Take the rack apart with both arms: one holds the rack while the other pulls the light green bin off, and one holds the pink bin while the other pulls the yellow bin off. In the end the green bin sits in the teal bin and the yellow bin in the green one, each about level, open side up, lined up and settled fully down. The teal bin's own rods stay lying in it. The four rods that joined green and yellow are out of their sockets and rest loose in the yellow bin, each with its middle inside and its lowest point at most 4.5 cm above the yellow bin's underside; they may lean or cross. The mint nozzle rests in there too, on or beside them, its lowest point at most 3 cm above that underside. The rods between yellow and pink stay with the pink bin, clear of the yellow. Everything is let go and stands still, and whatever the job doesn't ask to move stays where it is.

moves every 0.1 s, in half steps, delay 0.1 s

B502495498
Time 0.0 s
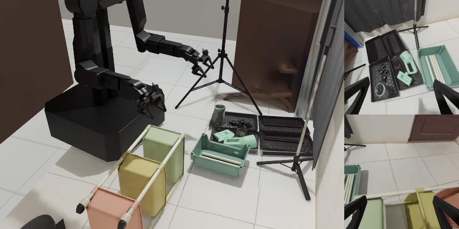C534 R489725580566552446445485418099e387703639 L560730699574557464449512415100e464704765

R494510501 B503491500
R494510501 B505486500
R496508500 B506482500
R496508500 B506481500
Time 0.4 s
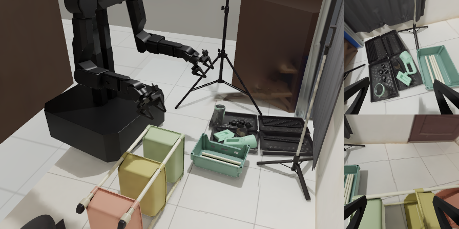C534 R489725578566552446445485418099e386703637 L560730697574557464449512415100e463704763

R494510501 B506481499
R496508500 B506481499
R497504499 B506481500
B506481500
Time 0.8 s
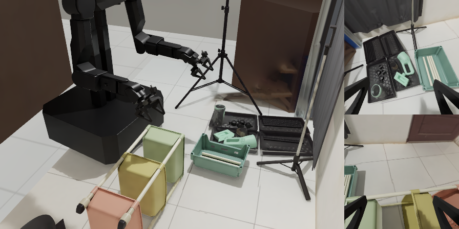C534 R487725574566552446445485418099e385703632 L559730693574557464449512415100e462704759

B507481500
B507481500
B507481500
B506481500
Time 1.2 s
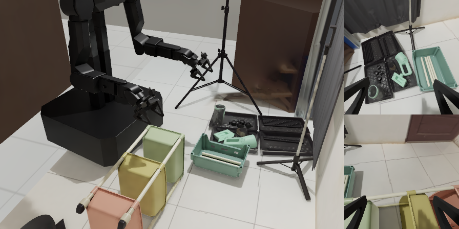C534 R486725569566552446445485418099e384703628 L557731688574557464449512415100e461704754

B506481500
B506481500
B506481500
B507481500
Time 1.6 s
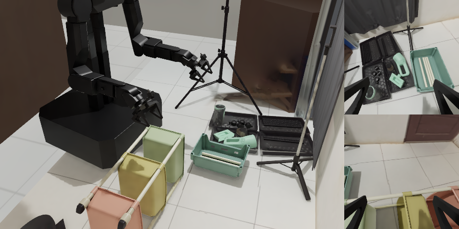C534 R485725564566552446445485418099e382703623 L556731683574557464449512415100e460704749

B507481500
B507481500
B506481500
B506481500
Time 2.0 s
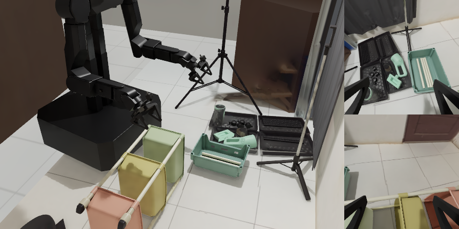C534 R483725559566552446445485418099e381703618 L555731678574557464449512415100e459704744

B506481500
B506481500
B506481500
B507481500
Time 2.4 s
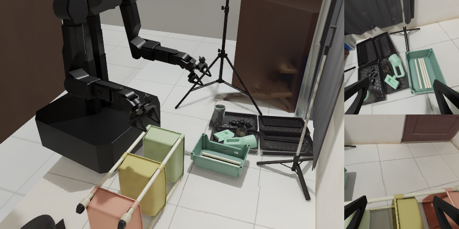C534 R482725555566552446445485418099e380703613 L554731674574557464449512415100e457704740

B507481500
B507481500
B506481500
B506480500
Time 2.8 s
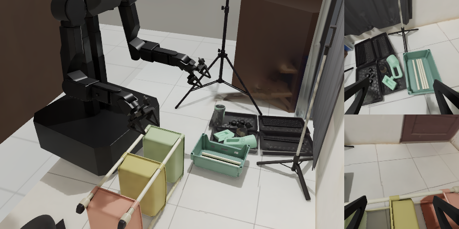C534 R481725550566552446445485418099e379703609 L553730669574557464449512415100e456704735

B506481500
B506481500
B507481500
B507481500
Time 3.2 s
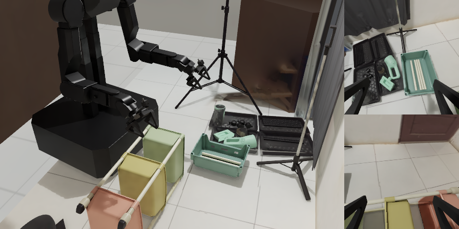C534 R479725544566552446445485418099e377703603 L551730663574557464449512415100e455704730

B507481500
B506481500
B506481500
B506481500
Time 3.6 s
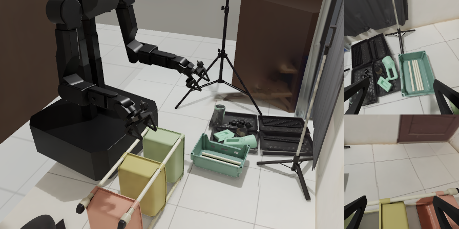C534 R478725540566552446445485418099e376703599 L550730659574557464449512415100e454704725

B506481500
B507481500
B507481500
B507481500
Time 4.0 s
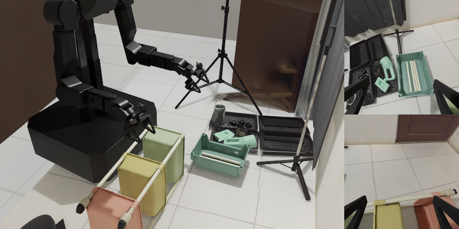C534 R477725536566552446445485418099e375703594 L549730655574557464449512415100e452704721

B506480500
B506480500
B506480500
B506481500
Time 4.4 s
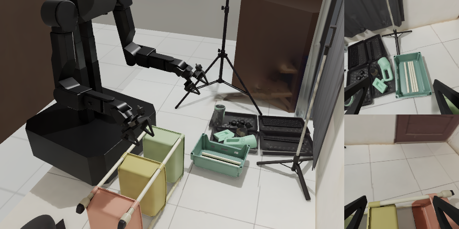C534 R476725531566552446445485418099e374703590 L547730650574557464449512415100e451704716

B506481500
B506481500
B507481500
B507481500
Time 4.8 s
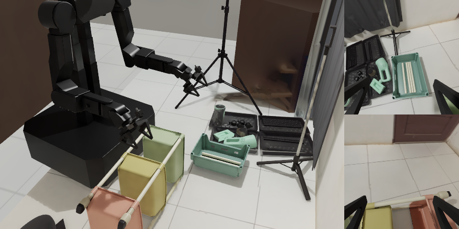C534 R475725526566552446445485418099e372703585 L546730645574557464449512415100e450704711

B507481500
B506481500
B506481500
B506481500
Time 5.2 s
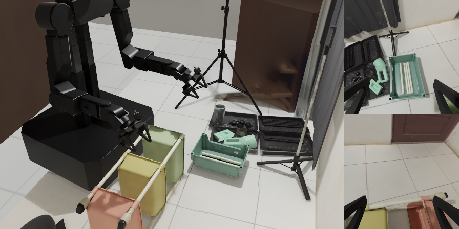C534 R473725521566552446445485418099e371703580 L545730640574557464449512415100e449704706

B506481500
B507481500
B507481500
B507481500
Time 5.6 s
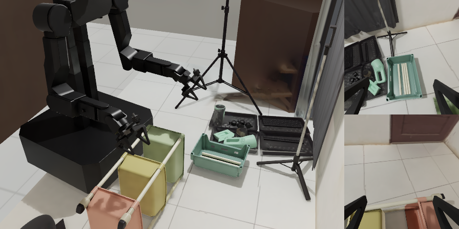C534 R472725516566552446445485418099e370703575 L544730635574557464449512415100e447704702

B506481500
B506481500
B506481500
B506481500
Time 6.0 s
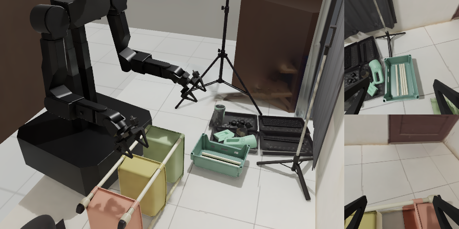C534 R471725512566552446445485418099e369703571 L542730631574557464449512415100e446704697

B507481500
B507481500
B507481500
B505485500
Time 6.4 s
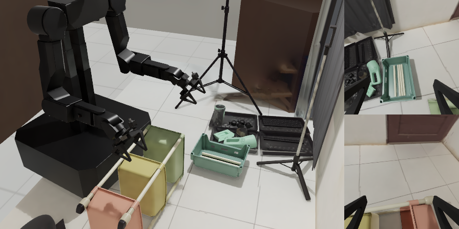C534 R470725506566552446445485418099e367703566 L541730625574557464449512415100e445704692

B503490500
B502495500
hold
hold
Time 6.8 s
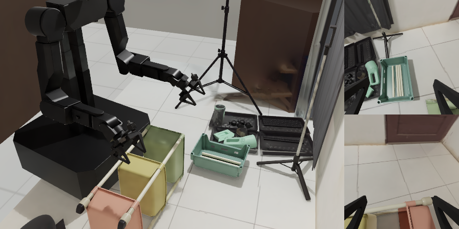C534 R469725504566552446445485418099e366703563 L541730623574557464449512415100e444704689

hold
R487496506495490508500 L488500500493504511500
R472490512490480514500 L475498501486508523500
R458480512483474518494 L473488510484510524492
R452476510481472519494 L471488518485510528492
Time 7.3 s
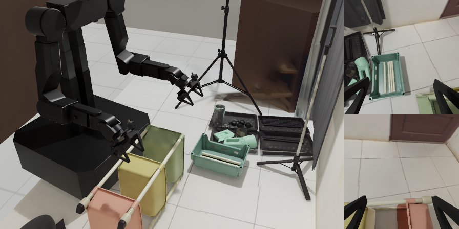C534 R466725507567556451454479414098e362702560 L536730621565562455444499417098e444704690

R457470515481470519493 L470490521485508528491
R458470516481470519500 L472488515483508527495
R460470515481470519495 L469492514483510529493
R459472518483470518500 L470494516485510528500
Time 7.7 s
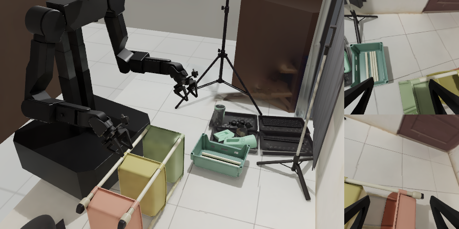C534 R457722510568560458477463410090e350696552 L529728621545567441440474424085e443703694

R460472520483470518494 L473494517485510528493
R459476521484470519500 L469494514483510529495
R460474522483470518494 L470498516486510530492
R460474520483470518500 L468502517486510530495
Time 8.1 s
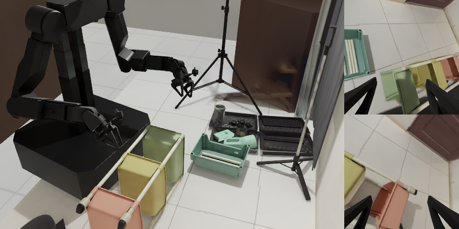C534 R449718514567566465501452412082e341688544 L521725621524566428441451436075e443703696

R460476522484468519495 L470504516484508531493
R460476522484468519500 L468512517486508534495
R460474522484470519494 L467514518487510536492
R459476525485470518500 L468512517486510534495e516484542
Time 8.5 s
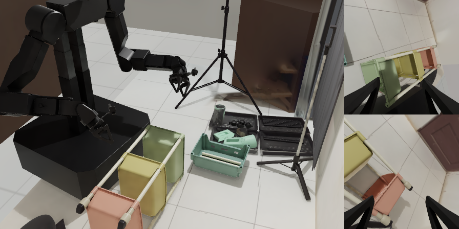C534 R441715517563572471526444421076e333678536 L513721622502558418449431450065e443702698

R461476524485468518494 L470510516486508534493e520480551
R458478523484468519500 L461518521492514533495
R461478524484468519495 L460516511487512536493
R460478527484468519500 L459514506485510537495e512488528
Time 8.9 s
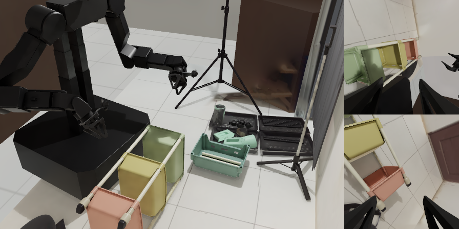C534 R433712521558578476550442435069e328667528 L507719624483545412462415463054e446699704

R463478523485472518495 L465512505486510534493e518482536
R466482521488476515500 L467522518495512526495
R474486518491480512500 L478518514495506522500
R482492513495488508500 L483518506498502515500e517484527
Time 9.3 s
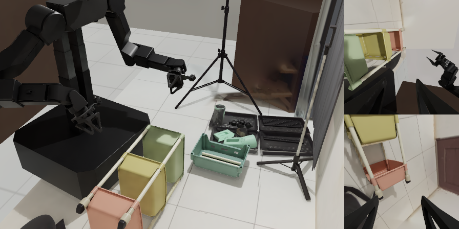C534 R426709524552582478566444450064e326658523 L501718624469530410477406476046e448697708

R490490511496490505500 L486516504497502514495e525478534
R486492511494488506500 L483520515503508512495
R486490511494486506500 L488516512499504514500
R483492510495488508500 L484512505498504515500e520484521
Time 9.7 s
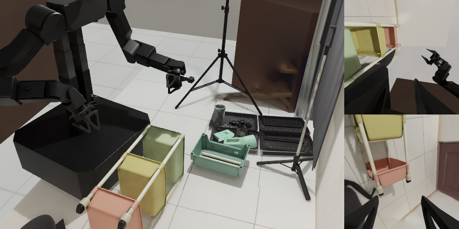C534 R423707526550584479572446457064e326654521 L499717624465524410484403481040e451694712

R485492509495488508500 L486514504498502515500e526478526
R486492511494488506500 L486522516503506512500
R490492506495492503500 L495516510501502509500
R494496506 L496516505e515488512
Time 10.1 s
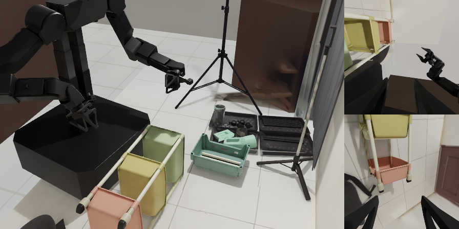C534 R421706527548585479577448463064e325651519 L496717624461517410491402485040e454692715

R497500502 L498514504e515488512
L499518510506502501500
L504514507
L503512505
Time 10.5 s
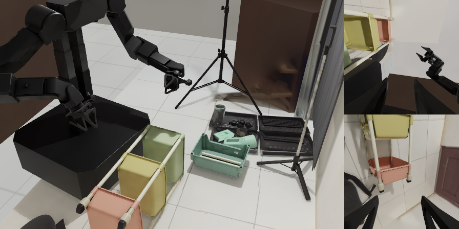C534 R421706528548585480577448464064e325650519 L495717625459517410492401485040e455691716

L504508502
L501504502
hold
hold
